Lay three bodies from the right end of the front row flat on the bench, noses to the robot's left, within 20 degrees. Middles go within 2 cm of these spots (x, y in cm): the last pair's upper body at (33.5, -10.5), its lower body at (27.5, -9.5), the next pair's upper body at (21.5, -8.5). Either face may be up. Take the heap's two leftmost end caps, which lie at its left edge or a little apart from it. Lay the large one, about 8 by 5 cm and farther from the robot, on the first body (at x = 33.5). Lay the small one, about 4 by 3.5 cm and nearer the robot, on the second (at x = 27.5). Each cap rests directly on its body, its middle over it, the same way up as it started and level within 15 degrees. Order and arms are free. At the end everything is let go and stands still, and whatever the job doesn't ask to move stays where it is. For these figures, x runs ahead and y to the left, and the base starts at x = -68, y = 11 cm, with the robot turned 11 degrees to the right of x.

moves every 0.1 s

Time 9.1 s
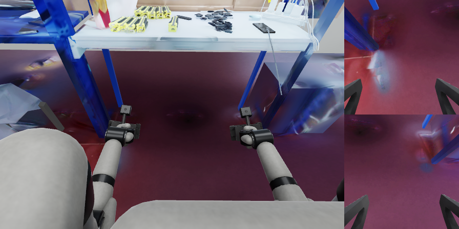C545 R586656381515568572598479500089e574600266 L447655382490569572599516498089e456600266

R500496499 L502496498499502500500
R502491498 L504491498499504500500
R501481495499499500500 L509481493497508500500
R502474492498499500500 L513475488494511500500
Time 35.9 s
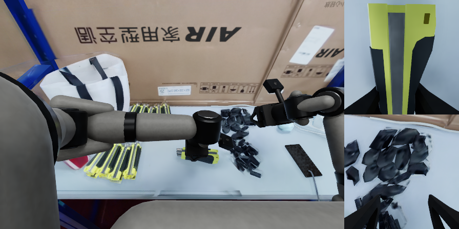C546 R578609356487582556598502519060e595594261 L520632330499600500493500400032e450559302

L503505499500496499490
L502505500499496499490
L502504501500496500490
L502505501500497500490
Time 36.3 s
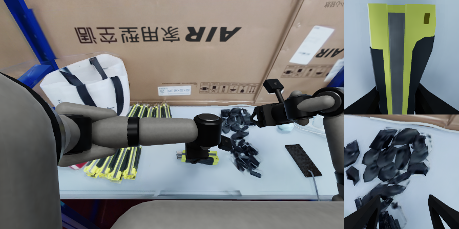C546 R578609356487582556598502519060e595594261 L520635330499600500499500400032e451562301

L503502501
L502499501
hold
hold
L500499501500500500516
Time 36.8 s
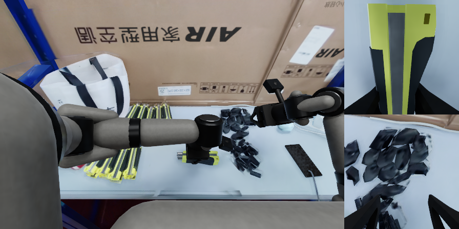C546 R578609356487582556598502519060e595594261 L521636330500600500499500400032e452563301

L500499501500500500516
L500499501500500500515
L501498500
L501498500
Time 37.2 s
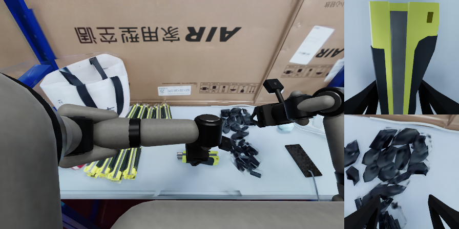C546 R578609356487582556598502519060e595594261 L521636330499600500500500400046e452563301

L501498500
L501498500
L501494500
L500490500
L500487500
L499486500
L499491499500499500460
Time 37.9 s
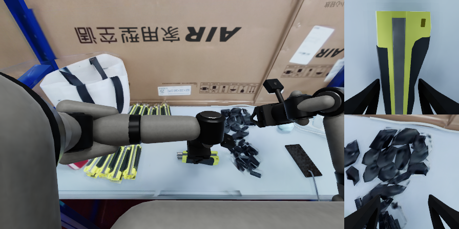C546 R578609356487582556598502519060e595594261 L522632330500600501499501400040e452561302

L499495499500499500460
L498498499499499500468
L498498499499500500469
L498498499500500501469
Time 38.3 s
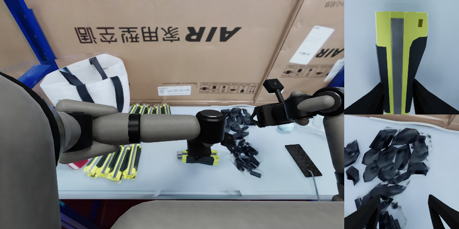C546 R578609356487582556598502519060e595594261 L522632331500600501500501400032e452561302

L498499498500500501469
L499496500
L500494500
L500492505
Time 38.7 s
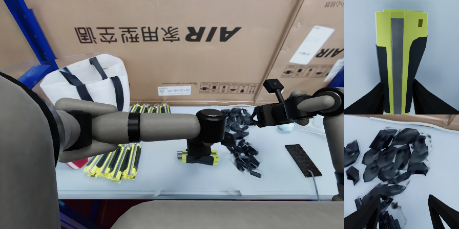C546 R578609356487582556598502519060e595594261 L521631331500600501500501400032e452560302

L500491511
L499492522500499500490
L499494530
L500497522500499500490
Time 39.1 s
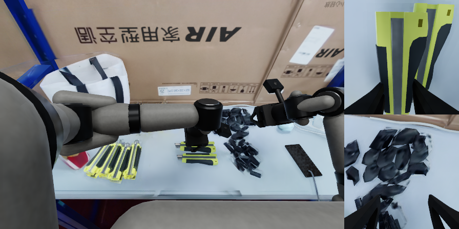C546 R578609356487582556598502519060e595594261 L520629339499600500502500400032e452558304

L502501515
L503505514500500499490
L502505515
L502503509500499500490e505496503
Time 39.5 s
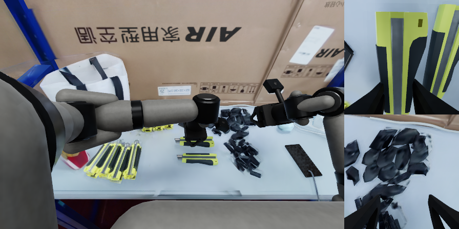C546 R578609356487582556598502519060e595594261 L520630344500600500503500400032e454557305

L502506503e505497502
L502506504
L502506505
L502507503
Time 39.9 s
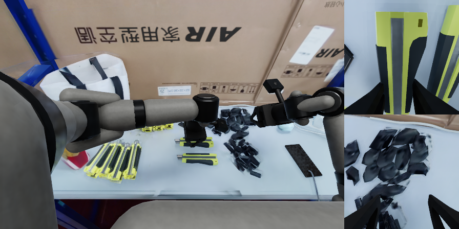C546 R578609356487582556598502519060e595594261 L520633345499600499504499400032e455558305

L502506502
L501507501
L501507502
L502505501
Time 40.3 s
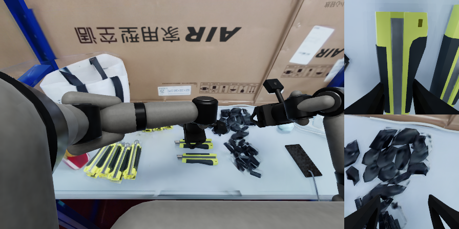C546 R578609356487582556598502519060e595594261 L520635345499600499504499400032e456559305

L502502501
L502500501
L502500502
L502500501
hold
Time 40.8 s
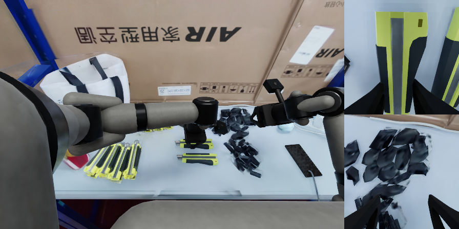C546 R578609356487582556598502519060e595594261 L520635345500600500503500400032e456559305

hold
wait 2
L500499500500499500516
L500499501500499500516
L499499500500499500515
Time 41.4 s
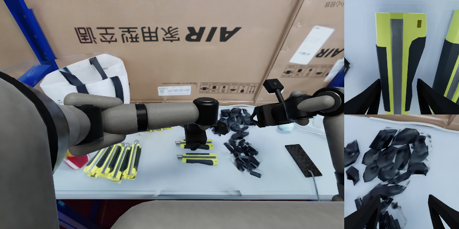C546 R578609356487582556598502519060e595594261 L521636345500600500503500400045e456560305

hold
hold
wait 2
L499494500
L500490500
